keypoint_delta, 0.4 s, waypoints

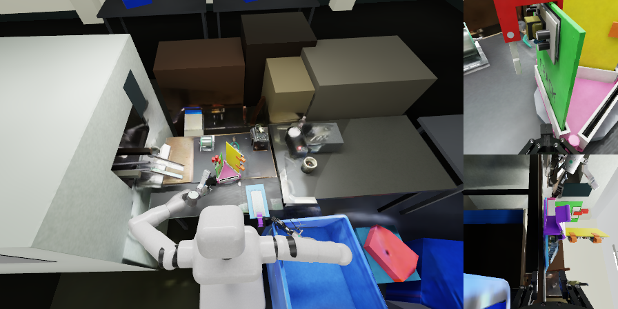R 247 1327 345, -75 0 67, -1 -100 -1, 29. L -139 1285 625, 44 44 78, 87 1 -50, 0. Camera 1330, -1 85 53, 100 2 0

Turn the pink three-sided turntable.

R500499500501505501500496500 L537500457487500507485500505
